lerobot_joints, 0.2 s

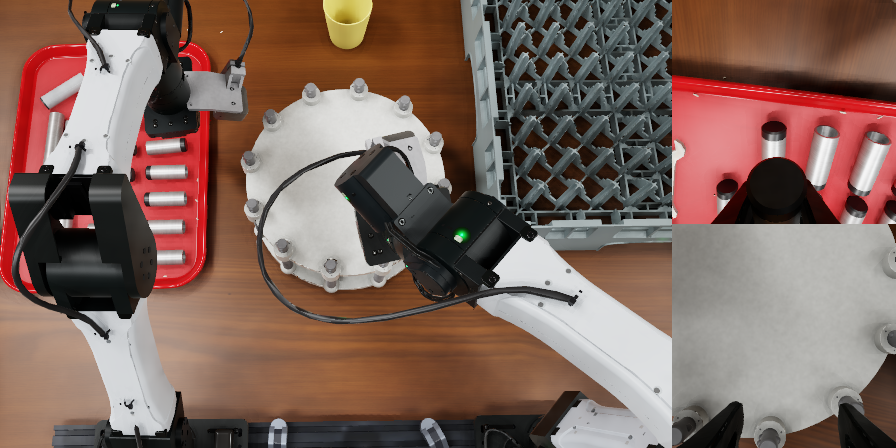R joints 47 84 73 -55 16 30, 264 -36 197, 45 9 -89, 21 -98 1, 47. L joints -1 123 107 -70 -3 81, 434 246 108, 6 4 -100, -99 -12 -6, 22. Camera 27 36 915, 30 -1 -95, -1 -100 0
{"right_j1.pos": 46.7, "right_j2.pos": 83.9, "right_j3.pos": 72.7, "right_j4.pos": -55.0, "right_j5.pos": 15.9, "right_j6.pos": 29.9, "right_grip.pos": 51, "left_j1.pos": -1.3, "left_j2.pos": 123.5, "left_j3.pos": 107.2, "left_j4.pos": -70.0, "left_j5.pos": -2.5, "left_j6.pos": 81.2, "left_grip.pos": 24}

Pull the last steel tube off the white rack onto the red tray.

{"right_j1.pos": 46.7, "right_j2.pos": 83.9, "right_j3.pos": 72.7, "right_j4.pos": -55.0, "right_j5.pos": 15.9, "right_j6.pos": 29.9, "right_grip.pos": 52, "left_j1.pos": -2.4, "left_j2.pos": 135.0, "left_j3.pos": 119.4, "left_j4.pos": -74.0, "left_j5.pos": -13.2, "left_j6.pos": 84.0, "left_grip.pos": 10}
